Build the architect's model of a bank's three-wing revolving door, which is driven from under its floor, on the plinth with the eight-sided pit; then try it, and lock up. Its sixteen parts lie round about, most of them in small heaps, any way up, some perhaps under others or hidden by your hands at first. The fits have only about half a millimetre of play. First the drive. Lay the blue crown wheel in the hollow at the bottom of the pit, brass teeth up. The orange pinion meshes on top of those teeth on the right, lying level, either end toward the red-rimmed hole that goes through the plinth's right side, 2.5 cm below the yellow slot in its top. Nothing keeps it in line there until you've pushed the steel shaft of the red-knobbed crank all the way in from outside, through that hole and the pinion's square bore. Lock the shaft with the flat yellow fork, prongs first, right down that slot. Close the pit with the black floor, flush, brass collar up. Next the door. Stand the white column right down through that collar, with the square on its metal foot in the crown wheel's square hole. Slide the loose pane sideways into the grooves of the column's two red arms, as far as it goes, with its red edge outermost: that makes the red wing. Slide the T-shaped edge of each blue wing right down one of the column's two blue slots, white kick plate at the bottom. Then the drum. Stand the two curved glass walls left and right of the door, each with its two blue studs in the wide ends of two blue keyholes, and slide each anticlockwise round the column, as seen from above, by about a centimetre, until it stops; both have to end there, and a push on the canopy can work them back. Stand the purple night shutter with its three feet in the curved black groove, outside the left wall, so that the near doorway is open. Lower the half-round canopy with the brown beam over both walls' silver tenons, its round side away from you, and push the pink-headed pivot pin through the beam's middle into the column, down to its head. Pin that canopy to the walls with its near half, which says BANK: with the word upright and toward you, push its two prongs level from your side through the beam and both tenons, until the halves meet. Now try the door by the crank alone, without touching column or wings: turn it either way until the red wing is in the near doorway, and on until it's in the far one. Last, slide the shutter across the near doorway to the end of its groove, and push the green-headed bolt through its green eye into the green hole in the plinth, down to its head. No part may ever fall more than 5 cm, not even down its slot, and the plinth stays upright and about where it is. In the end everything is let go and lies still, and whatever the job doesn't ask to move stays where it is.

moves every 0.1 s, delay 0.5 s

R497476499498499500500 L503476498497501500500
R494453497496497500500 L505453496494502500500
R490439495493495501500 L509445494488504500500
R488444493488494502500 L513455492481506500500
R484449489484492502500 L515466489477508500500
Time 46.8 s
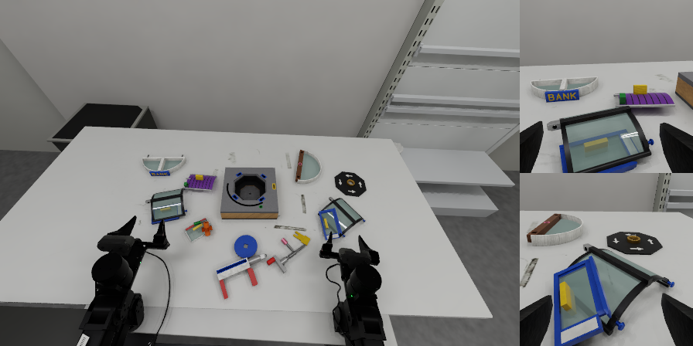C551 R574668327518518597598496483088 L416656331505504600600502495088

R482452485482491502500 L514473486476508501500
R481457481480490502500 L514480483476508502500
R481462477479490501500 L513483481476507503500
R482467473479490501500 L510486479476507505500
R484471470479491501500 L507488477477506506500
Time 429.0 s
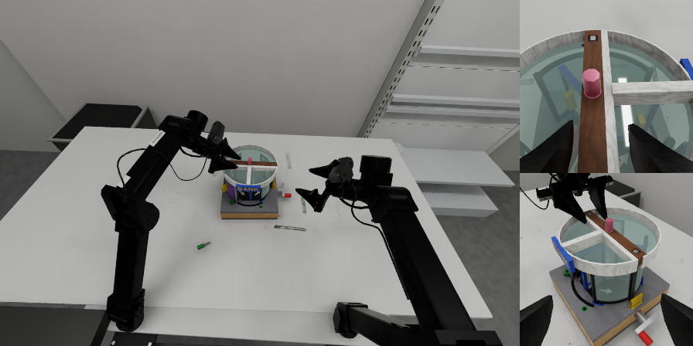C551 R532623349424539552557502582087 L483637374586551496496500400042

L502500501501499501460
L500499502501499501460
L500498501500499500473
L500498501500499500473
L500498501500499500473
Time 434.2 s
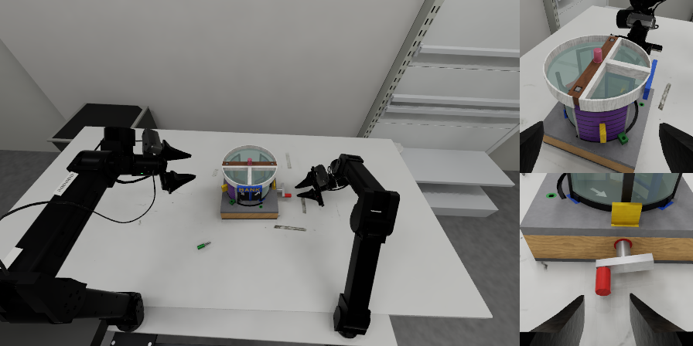C551 R538673373414552499498498600035 L450620354584539539542501409087

L496501495501497499500
L497500497
L498500499
hold
hold
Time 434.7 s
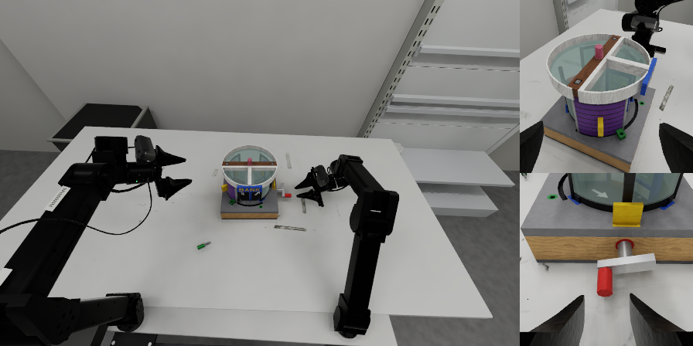C551 R538673372414551499498499600035 L448621351582537543546500411087

hold
hold
hold
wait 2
R493504500
R487507499
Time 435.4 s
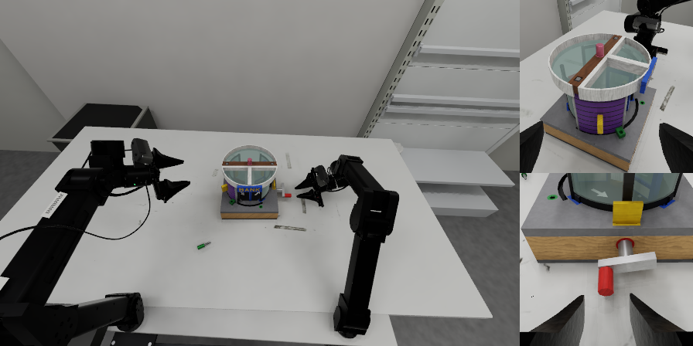C551 R538674372414550498499501600035 L447621350582536545548500412087

R484507500
R489501502
R492499503
R493500502
R491501501
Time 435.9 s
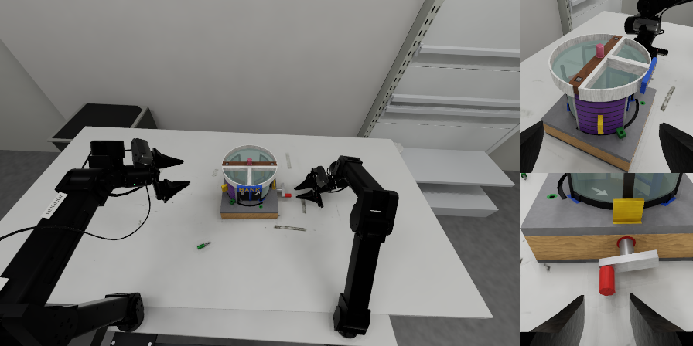C551 R536676371414550498499503600035 L447621350582536545548501412087

R494499501
R494498502
R494499502
R493499501
R494499501
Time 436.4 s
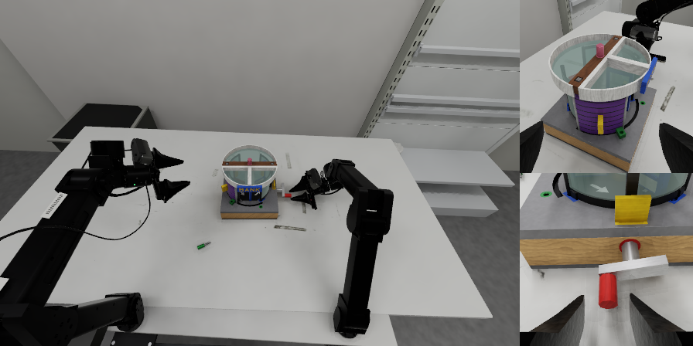C551 R532678371414550497499503600035 L447621350582536545548501412087

R496497502502499500465
R498496502502499500465
R498497501502499500481
R498498501502499500485
R498498501502499500485
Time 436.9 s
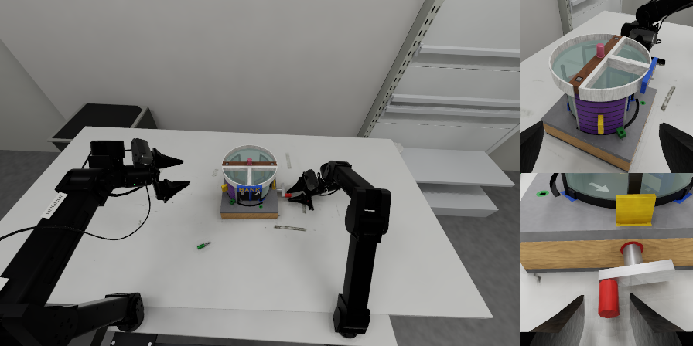C551 R530680371414550498499503600035 L447621350582536545548501412087

R499498501502499500485
R499498501
R498498501
R498499501
hold
hold
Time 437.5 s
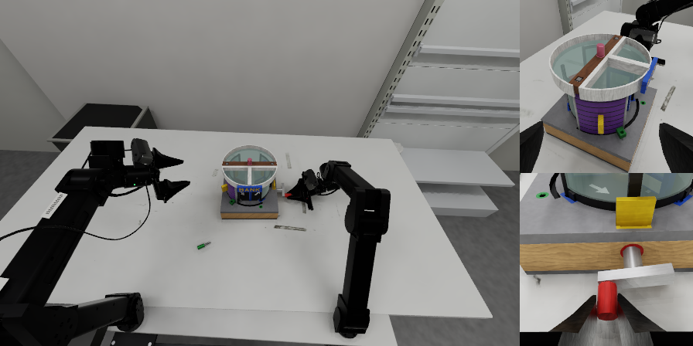C551 R530679371414550497498502600015 L447621350582536545548501412087

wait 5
R499502501
R499505502
R499507503
R499506503
R499506505
R499505506
R499505507
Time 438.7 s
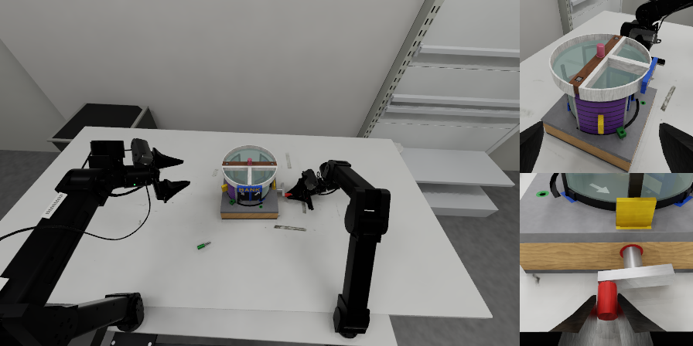C551 R530679372414551497498502600015 L447621350582536545548501412087

R498503506
R498502507
R498501508
R498500508
R498499505
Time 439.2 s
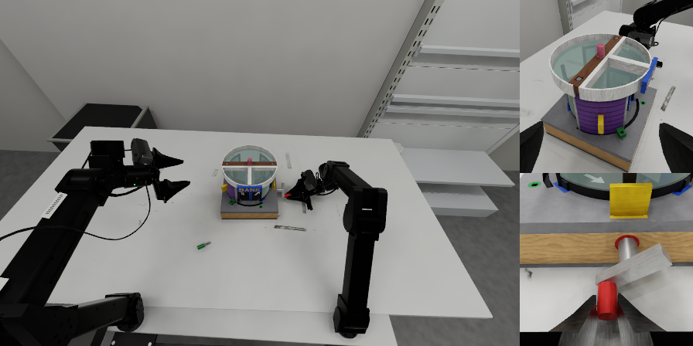C551 R530682373414551497498502600015 L447621350582536545548501412087

R498498504
R498497505
R498496506
R498497503498501502490
R499496502497501502490
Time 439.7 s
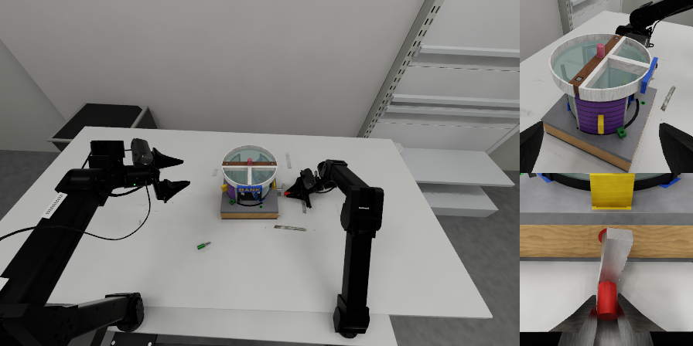C551 R530684377415552498497500600015 L447621350582536545548501412087

R499495503497501502490
R499495503497500502490
R499496501497500502490
R499496500497500502490
R499495501
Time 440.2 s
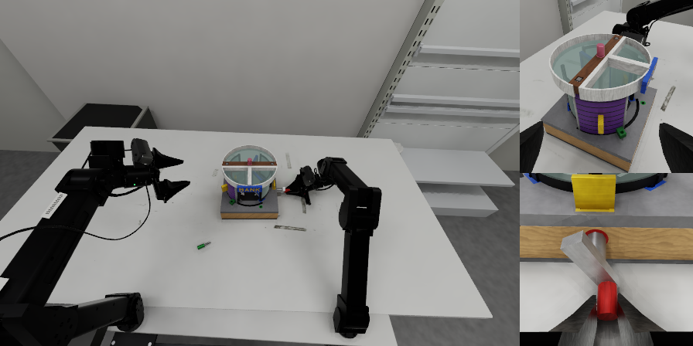C551 R530683381415552499498499600015 L447621350582536545548501412087

R499494502
R499495501
R499495501
R499494501
R499493501
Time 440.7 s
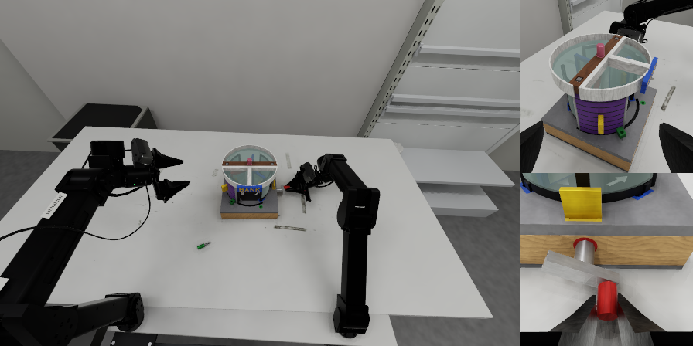C551 R529681383414552498498499600015 L447621350582536545548501412087

R499494501
R499493500
R499492499
R499490498
R499490499
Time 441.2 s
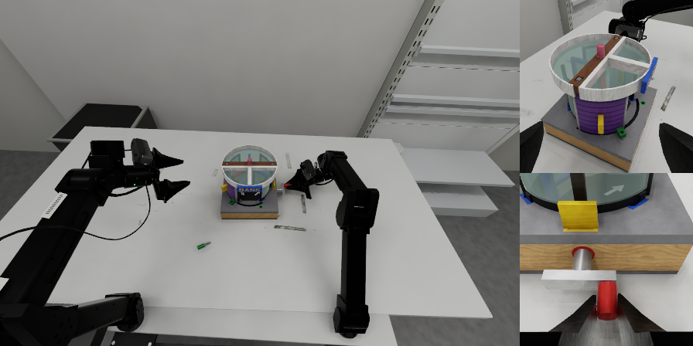C551 R529678383415552497497501600015 L447621350582536545548501412087

R499488497
R499488496
R499487494
R499489495
R499490494
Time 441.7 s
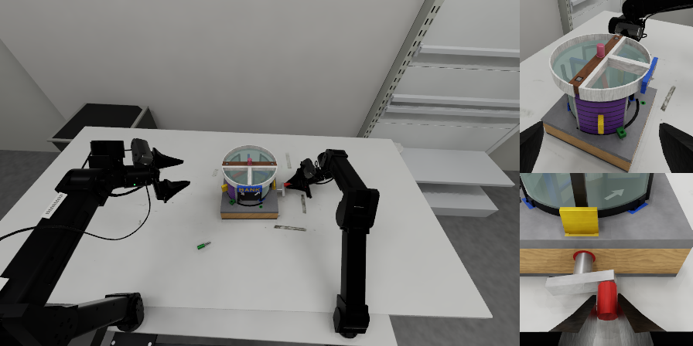C551 R529677383415552497497501600015 L447621350582536545548501412087

R499490492
R499490491
R499492492
R499493492
R499494490
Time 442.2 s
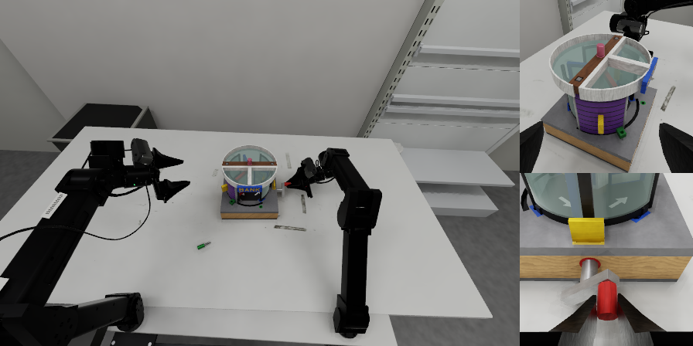C551 R529674382415552498497500600015 L447621350582536545548501412087

R499494489
R499495491
R499497491
R499498490498501502490
R499499490
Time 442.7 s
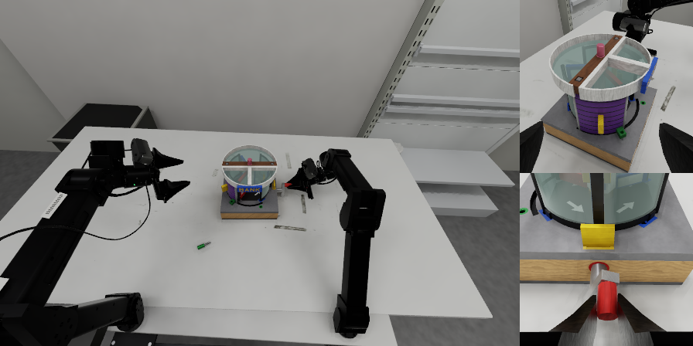C551 R530673379415552498497500600015 L447621350582536545548501412087

R499499491
R499501492498500502490
R499503491497500502490
R499504491497500502490
R499504492
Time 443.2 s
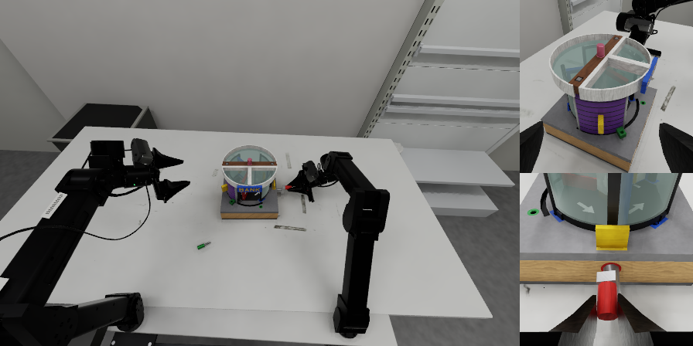C551 R530673376415552499498499600015 L447621350582536545548501412087

R499502494
R499501496
R499501496
R499501496
R499501496
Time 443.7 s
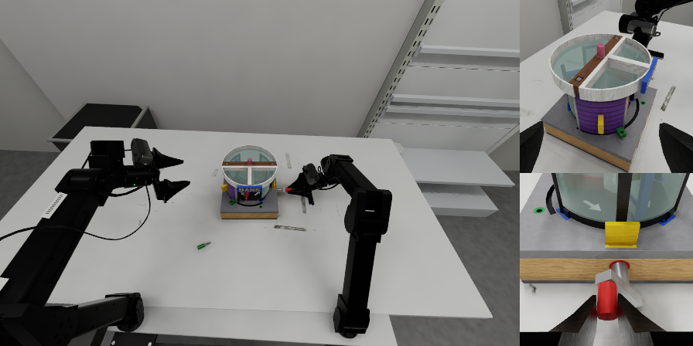C551 R530674374414552499499500600015 L447621350582536545548501412087

R499500497
R499500497
R499500497
R499500497
R499500497
